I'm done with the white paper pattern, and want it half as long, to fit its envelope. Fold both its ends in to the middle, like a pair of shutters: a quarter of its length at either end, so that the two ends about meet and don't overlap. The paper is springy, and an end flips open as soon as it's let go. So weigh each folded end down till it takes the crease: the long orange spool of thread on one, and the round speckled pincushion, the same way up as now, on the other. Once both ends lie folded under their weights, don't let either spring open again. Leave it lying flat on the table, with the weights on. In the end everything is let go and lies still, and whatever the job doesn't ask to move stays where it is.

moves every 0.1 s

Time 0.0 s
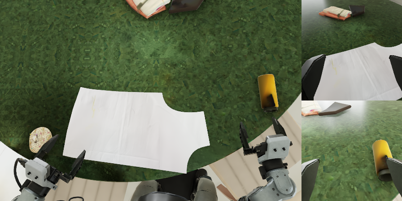C577 R552680277485529594599504515082e540692209 L428661258545527585589498454082e421680202

R496502501499495491490 L497502500499500500500
R492505501497489481490 L493504500498499501500
R486508503496482469494 L485508499496499502500
R483509504495478463500 L479512499495498504500
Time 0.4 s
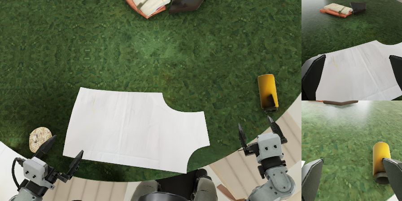C577 R550682277480537591594481528073e545691206 L425663258544530585589497455082e421679200

R482510504495476460500 L473515498493498504500e498486477
R482510503494476459500 L470516498492498505500e497482477
R482511503494476459500 L471515498493499504500
R483511503494476459500 L472513500494499505500
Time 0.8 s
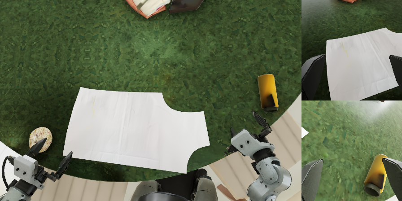C577 R543686278476554581562444555073e555686204 L415669257540541582591496458082e420674193

R484510503495476459500 L470515500493498506500
R486510503495477459500 L468516499492498506500e493479493
R487511503496476460500 L468517498492498506500e493478493
R487511502495475461500 L469516498493498505500
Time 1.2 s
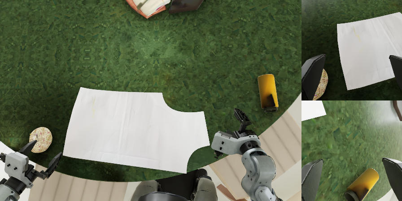C577 R537689278481567572517430569073e562679208 L405675256535551578592497461082e418668191

R488514500495470466500 L471514499494499504500
R488515498495465470500 L470516498493498505500
R488517496494462474500 L470519497492498506500
R485515496494460476500 L470521497492498506500e493484507
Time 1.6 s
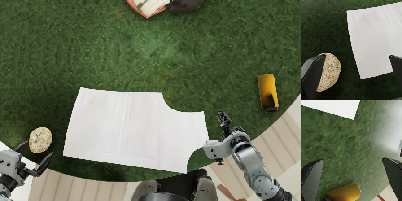C577 R532695277481579558455440566073e567670214 L395682255531560574593497463082e416665194

R486516496493460476500 L471521497493499506500e493484509
R487516496493460476500 L472520498494499505500
R488517496492461475500 L474519500495498504500
R489518495492461475500 L473520499493498504500
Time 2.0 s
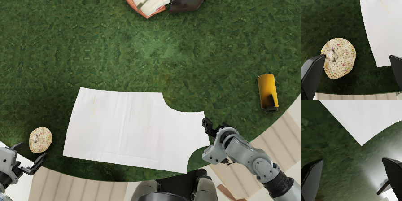C577 R525701275480589541414464536073e566665223 L385690255527567569594498465082e413661199

R490518495492462475500 L474520497493498504500
R491518495493462475500 L475519496493499504500
R493515497494466477500 L481515495495499504500
R495513498495471480500e482487526 L486510496496500503500
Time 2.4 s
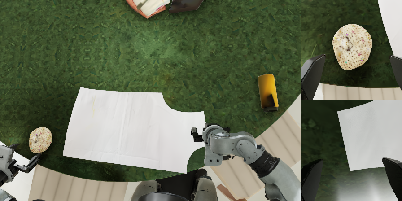C577 R520708272491596526401492494073e560662233 L378696254523572565595499467082e412661207

R500506501498484488500e490489515 L493505496497500502500e499494508
R503501503500494495500 L497500499e499493504
R501497504 L500498501
R501494507 L502495506
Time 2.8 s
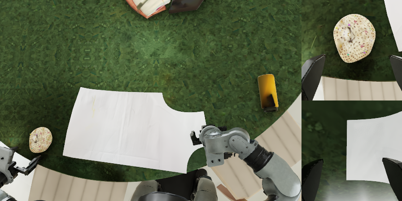C577 R521710271496597523402500483073e558660236 L377698252522575562595499468082e411659208

R500493508502502501500 L501495505
R500493508502502501500 L500495504
R500494507502502501500 L500496503
R499495504 L500497502
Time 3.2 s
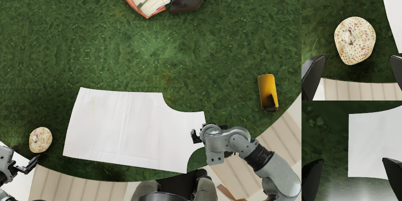C577 R521709272496597524401500484073e558659237 L377697253522575563594500467082e411659208

R499497503 L500498502
R500498502
hold
hold
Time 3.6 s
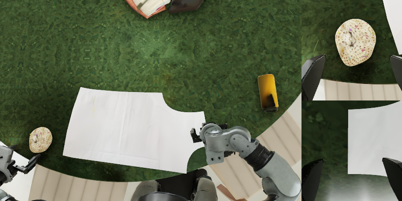C577 R521708273496597525401500484073e558659237 L377697254522574564594500467082e411659209

hold
hold
R500503500500500500460 L501508504
R501505500500500500460 L502515509
R502510500500500500472 L503523513
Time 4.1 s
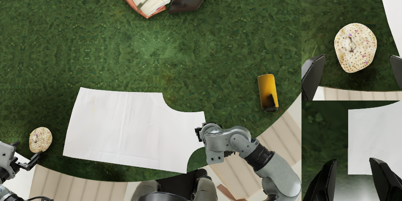C577 R521709273495597525401499485036e558660237 L378699257523572565594500467082e412661211

R502513499500500500491 L504528512
R501513499 L504528511
R500511500 L505528509497500500500
R500508499 L504523507497500501500
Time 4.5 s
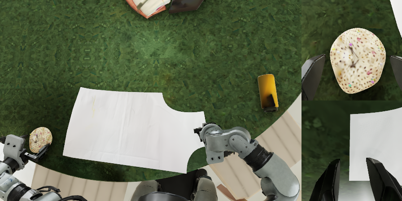C577 R521712273495597525401499485031e558661236 L379707263523572565594500467082e413664217

R500507498 L503521504496500501500
R500506498 L502514500497500501500
R500505498 L501508499
R500504498 L500505497
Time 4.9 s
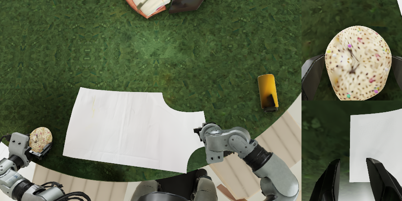C577 R521713274495596526401499485031e558662236 L380710264522573564594500467082e413666219

R500504497 L501504499
R500504497 L501504499
R500504497 L501503499
R500503497
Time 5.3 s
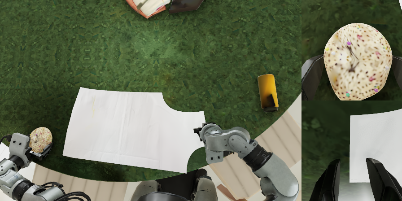C577 R521713274495596526401499485031e557662236 L380711263522574564594500467082e413666219

R500503497
R500503497
R500503498
R500503498
R500502498499499499470 L500500500500500500460
R500500499499499499470 L500500500500500500460
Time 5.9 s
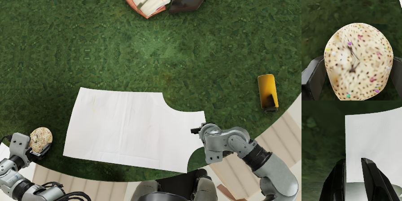C577 R520713274494596526401498484018e557662236 L380711263522574563594500467073e413666220

R504501498499500498483 L500500500500500500460
R502501498499500500493 L500500500500500500460
R502494498497500506493 L502493501500500500460
R502488498495501511493 L504486502500500500460
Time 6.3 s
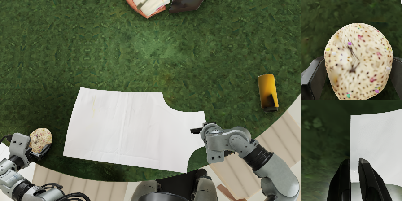C577 R522713273493597524401497484008e558661236 L380711262522576561594500466071e413666217

R500481498492501516493 L515478508501503499490
R497476501492502519493 L526471517504506498490
R493472502492503522493 L543476521504513498490
R490470502491504523493 L555483523504517498490
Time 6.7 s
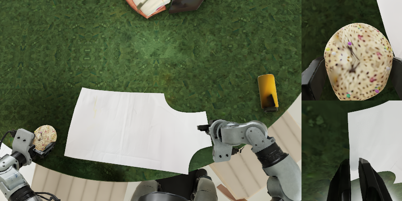C577 R522706273474596514404476489008e560657235 L389705266528576559590500457071e412664209

R485467503491506525493 L562489523503520498490
R482465503490508526493 L563491522503521499490
R478464503491510527493 L563494520502521499490
R475463504491511526493 L563495518501521499490
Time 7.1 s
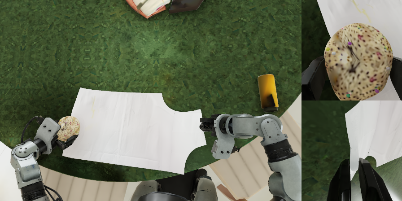C577 R517697274453588507412452500008e560654236 L408703272540575552579500439071e412664208

R465465505492514524493 L563494518501522499490
R455465508493516522493 L562494517500522499490
R452473507496515515493 L562496517500521499490
R455482506497513508493 L561497515499521499490
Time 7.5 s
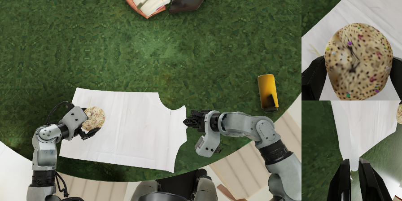C577 R502687276434574511428433520008e559654237 L432701281555574539557502418071e413664217

R466490504498510503493 L551500511499517499490
R475494503498508501493 L539501507498513500490
R487496501499504500493 L521502502498507500490
R494496500 L509500500499503500490
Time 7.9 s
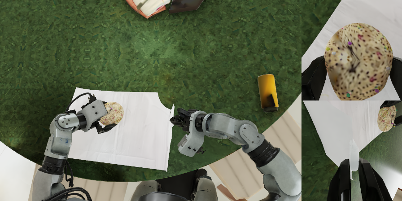C577 R494686277434574516431433527008e557655238 L444702284560574529544500410071e414664224

R498497499
R499497499 L500496502
R499497499 L500495503
R498496500 L500495503
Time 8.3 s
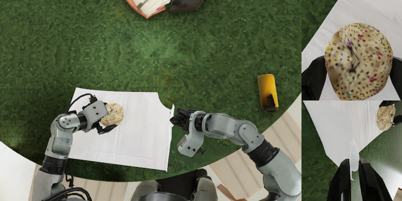C577 R494686277434574516431433527008e557655238 L445702283560575528544499410071e414664224

R499497500 L500496503
R499497500 L500496503
R499497500 L500497502
R499498501 L500498501
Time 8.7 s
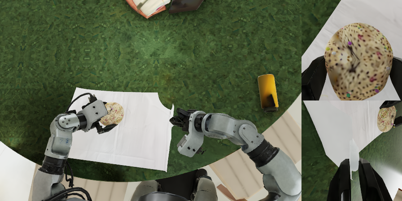C577 R494685276434574515431433527008e557655239 L445701284560574529544500410071e414664224

R499498500
R500498500
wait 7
L500510500
L500521500
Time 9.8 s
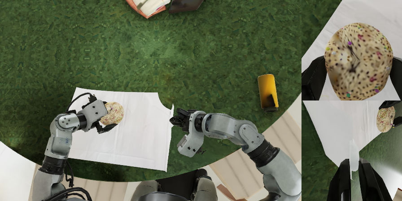C577 R494685276434574515431433527008e557655238 L445702284561574530544500410071e414664224

L499528500
L499527500
R497500500 L499519500
R494500500 L500514500
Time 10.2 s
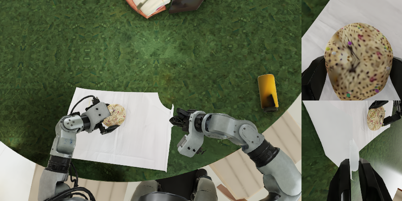C577 R493685276434574515431433526008e557655239 L445709284561574530544500410071e415668224

R488500500 L500508500
R484501499 L501505500
R470508502500504496493 L501503500
R459514505501509492493 L501502500
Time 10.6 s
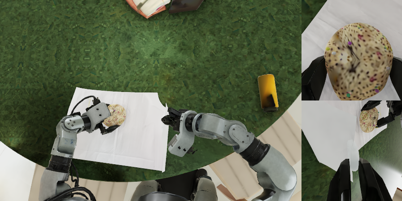C577 R488684277434573516432432527008e554655241 L445711284560574530544500410071e416669224

R455522506502511489493 L501502500
R461528508504512487493 L501502500
R470534508505510486493
R477535509506509485493
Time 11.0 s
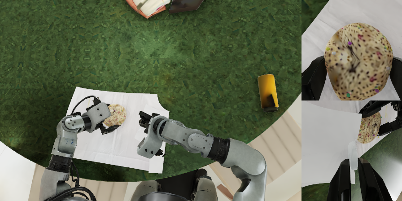C577 R469693277446580525427440533008e538659247 L445711284560574530544500410071e416669224

R490525509504507490493
R499513507503504494493
R504505505502502497493
R501503502
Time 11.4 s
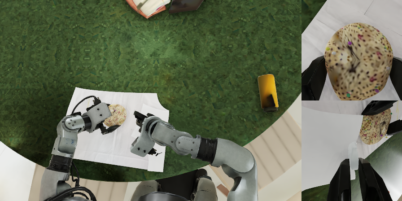C577 R467697278452583529425444535008e534660248 L445711284560574530544500410071e416669224

R501503502
R501502501
hold
hold
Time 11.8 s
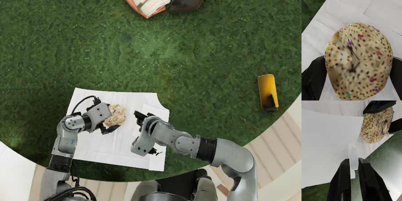C577 R468697279453583530424445534008e533660248 L445711284560574530544500410071e416669224

hold
hold
hold
hold
R499500500500500500519
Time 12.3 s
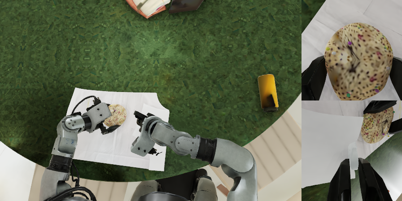C577 R468697279453583530424445534010e533660248 L445711284560574530544500410071e416669224

R499500500500500500519
R500500500500500500514
hold
hold
